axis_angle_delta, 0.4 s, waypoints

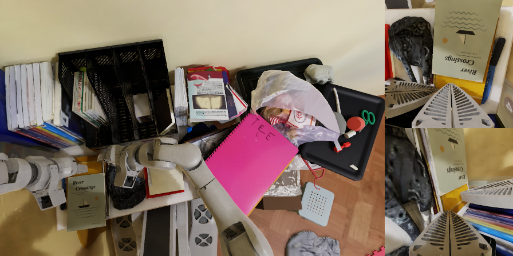R 439 205 32, 10 77 -64, 8 63 77, 0. L 399 247 56, 15 -12 -98, -22 96 -15, 0. Camera 298 -104 832, 30 -5 -95, -4 -100 3

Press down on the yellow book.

right position: -0.1 -0.2 -0.4; rotation: -0.98 -0.16 0.13 0.8
left position: 0.2 0.1 -0.3; rotation: 0.06 -0.42 -0.90 1.1
